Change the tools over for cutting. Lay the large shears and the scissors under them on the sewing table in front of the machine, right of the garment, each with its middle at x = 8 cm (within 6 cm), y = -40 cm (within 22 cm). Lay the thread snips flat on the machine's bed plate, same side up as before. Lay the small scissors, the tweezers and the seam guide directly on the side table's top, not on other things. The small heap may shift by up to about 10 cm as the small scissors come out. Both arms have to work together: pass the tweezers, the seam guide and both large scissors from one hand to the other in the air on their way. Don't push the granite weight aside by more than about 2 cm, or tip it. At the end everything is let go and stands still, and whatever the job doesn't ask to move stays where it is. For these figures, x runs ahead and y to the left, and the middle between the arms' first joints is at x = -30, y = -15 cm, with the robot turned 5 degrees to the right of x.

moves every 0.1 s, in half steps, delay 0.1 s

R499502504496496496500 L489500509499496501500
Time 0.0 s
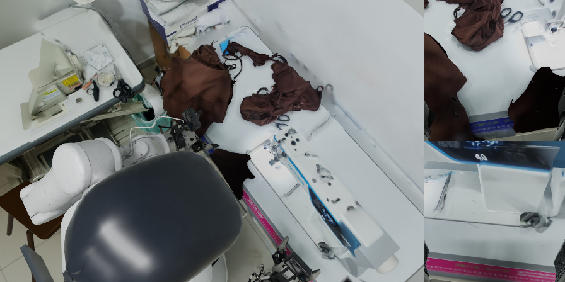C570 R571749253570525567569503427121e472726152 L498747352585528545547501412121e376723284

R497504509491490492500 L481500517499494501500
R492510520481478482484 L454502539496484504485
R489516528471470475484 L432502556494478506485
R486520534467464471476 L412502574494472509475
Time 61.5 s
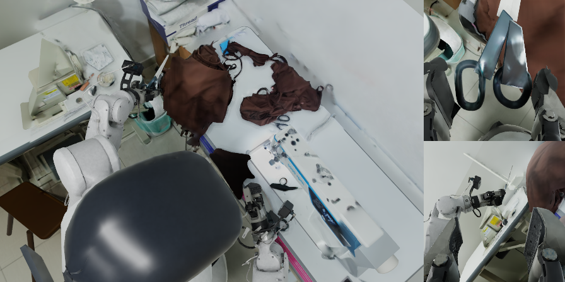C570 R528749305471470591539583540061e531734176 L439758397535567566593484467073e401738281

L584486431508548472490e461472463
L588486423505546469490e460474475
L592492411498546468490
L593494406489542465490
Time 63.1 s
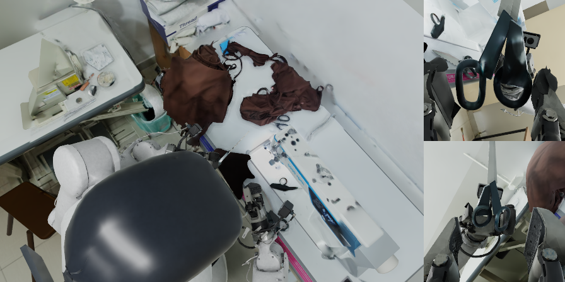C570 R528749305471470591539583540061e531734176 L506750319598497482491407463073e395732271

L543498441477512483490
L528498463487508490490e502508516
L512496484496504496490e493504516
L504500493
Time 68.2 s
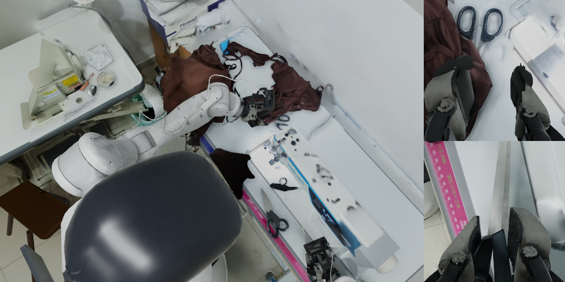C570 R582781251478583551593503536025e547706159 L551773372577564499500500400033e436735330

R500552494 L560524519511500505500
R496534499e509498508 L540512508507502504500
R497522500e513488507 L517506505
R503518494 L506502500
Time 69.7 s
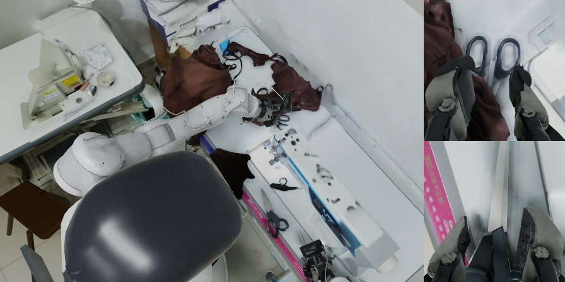C570 R584792248480585549593501537046e547709161 L566780376574567504498509400030e451728334

R500486497e511476497 L538528501
R500474497e513468493 L535526504500498500500
R504450496 L523522505
R503436497 L511518500
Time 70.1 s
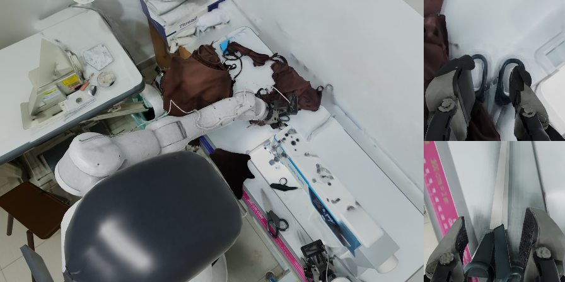C570 R583789249479584549593501537050e549704160 L574787376574567506499509400030e461722335

R491424489 L504510504499500501540
R483418481 L500506506499500501540
R475418474 L497504509500500500540
R473418471 L499504507500500500540
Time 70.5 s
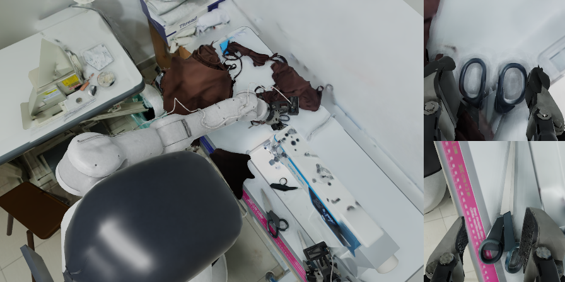C570 R580774246479584549593502537050e548696154 L575789377574567505499509400067e465719335

R478440476 L500502508501500501527
R488460483 L502502507500500500513
R494482492 L501502501500500500496
R501492496 L500504497500500500494
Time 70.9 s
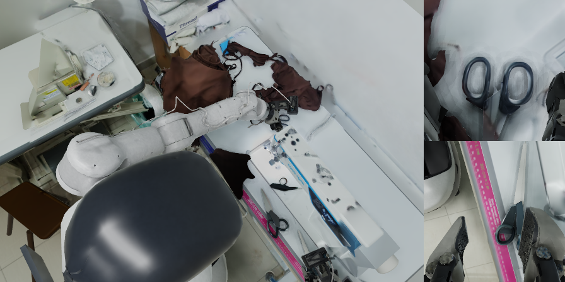C570 R576763242479585549593501537050e544688148 L575790378574567506500509400099e466717335

L501506493500500500489
L501510490500500500492
L498512493500500500495
L499512496
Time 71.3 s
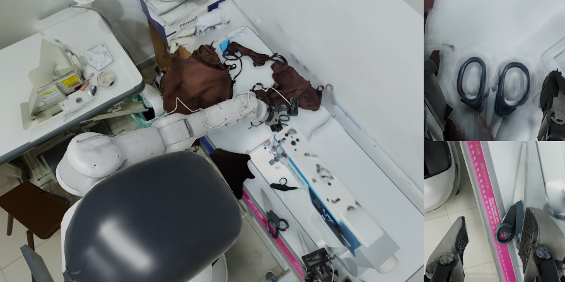C570 R576762242479585549593501537050e544687148 L575791377574567506500509400089e466718335

L499506499500500500462
L500500500500500500462
L499500501500500500475
L499500501499500501479
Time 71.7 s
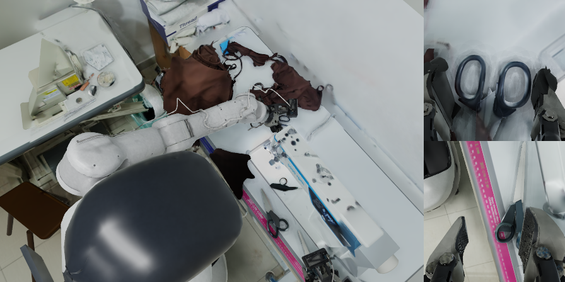C570 R576762242480585549593501537050e544687148 L575792377574567506500509400073e467718335

L499500501499500501479
L499500501500500500479
hold
hold
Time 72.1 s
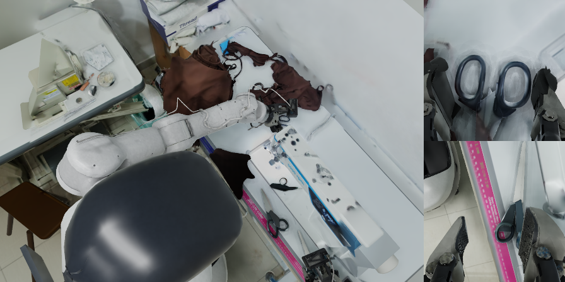C570 R576762242480585549593501537050e544687148 L575792376574567506500509400073e467717335

hold
hold
hold
hold
hold
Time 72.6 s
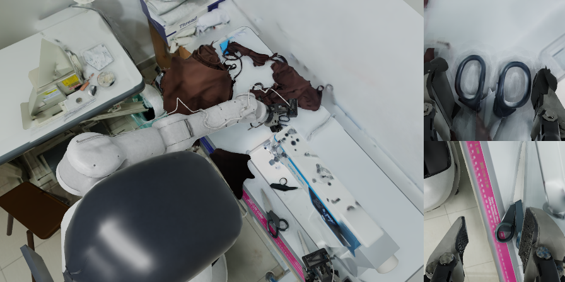C570 R576762242480585549593501537050e544687148 L575792377574567506500509400073e467717335

hold
hold
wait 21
L507490498500500494490
L511478497501500490490
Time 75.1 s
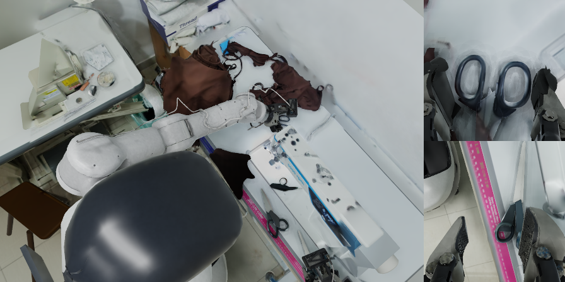C570 R576762242480585549593501537050e544687148 L575792377575566506500509400072e466718335

L518464495503500483490
L523456497501500479490
L520456497500500480490
L516456498501498482490
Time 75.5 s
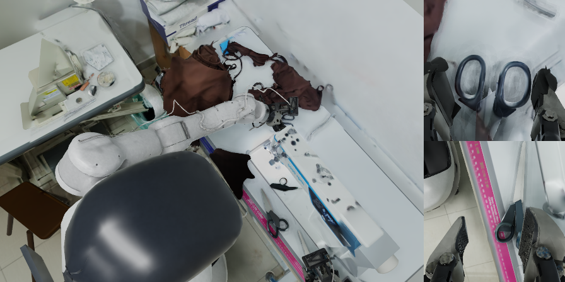C570 R576762242480585549593501537050e544687148 L578785375582557505500509400072e463721334

L507440501501498487490
L500428503501500493490
L490414510503498494490
L480414512
